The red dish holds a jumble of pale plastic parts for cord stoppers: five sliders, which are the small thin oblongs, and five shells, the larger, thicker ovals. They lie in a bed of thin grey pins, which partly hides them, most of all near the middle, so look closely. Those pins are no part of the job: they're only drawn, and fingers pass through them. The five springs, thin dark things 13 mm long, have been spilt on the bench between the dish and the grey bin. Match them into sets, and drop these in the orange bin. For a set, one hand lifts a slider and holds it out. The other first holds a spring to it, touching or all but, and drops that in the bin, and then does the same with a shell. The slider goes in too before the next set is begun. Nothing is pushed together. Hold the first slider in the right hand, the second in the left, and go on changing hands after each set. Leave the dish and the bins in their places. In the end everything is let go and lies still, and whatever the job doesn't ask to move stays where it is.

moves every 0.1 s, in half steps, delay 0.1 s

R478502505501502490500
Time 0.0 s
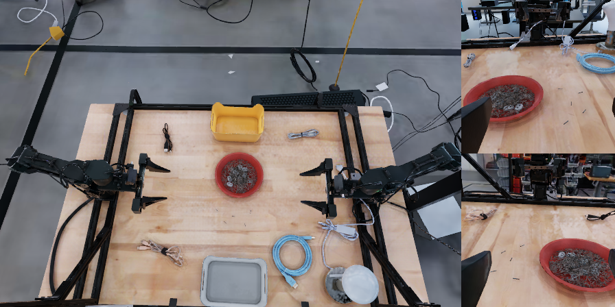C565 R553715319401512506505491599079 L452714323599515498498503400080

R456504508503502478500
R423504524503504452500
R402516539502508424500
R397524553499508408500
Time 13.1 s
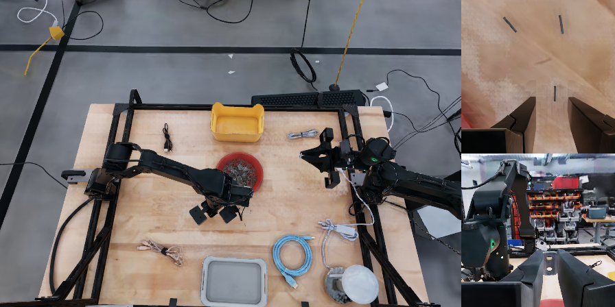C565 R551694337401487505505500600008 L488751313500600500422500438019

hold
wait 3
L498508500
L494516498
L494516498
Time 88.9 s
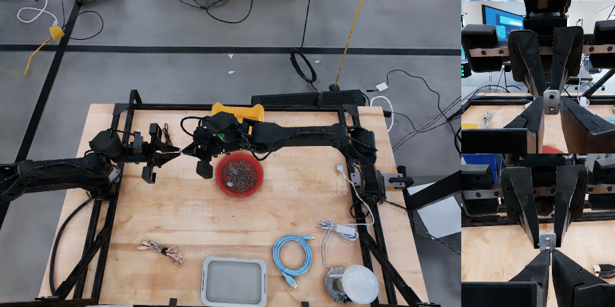C565 R463696340412547504504500600001 L462694341599487497497499400008

R500496498
R500494500
R500496498
R500494500
R500494498
R500494500
hold
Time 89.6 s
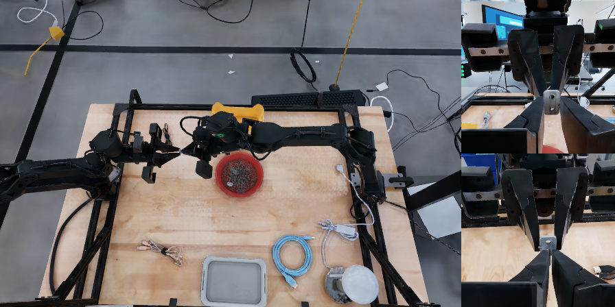C565 R463695340412547504504500600001 L462694341599487497497499400008

hold
hold
R518504505500502498506
R539506512500504496500
R562514535499510488500
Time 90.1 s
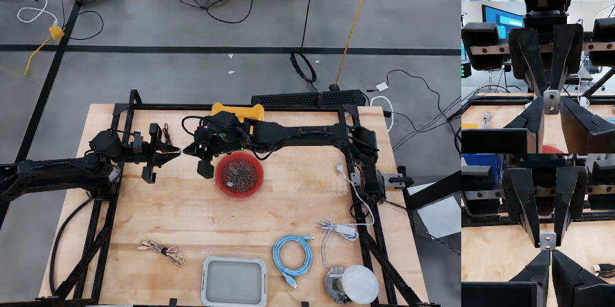C565 R468696342413549505506500600001 L462694341599487497497499400008

R573520556499514484500
R575528568497518478500
R568534570495518474500
R564534573493520472500
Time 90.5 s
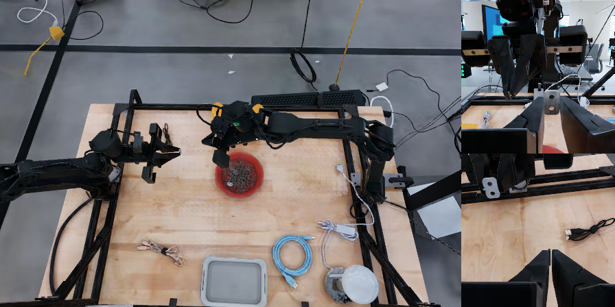C565 R481700353421560512516501599001 L462694341599487497497499400008

R562536573494522470500
R558540571492522470500
R556542573490522469500
R554548573490522469500
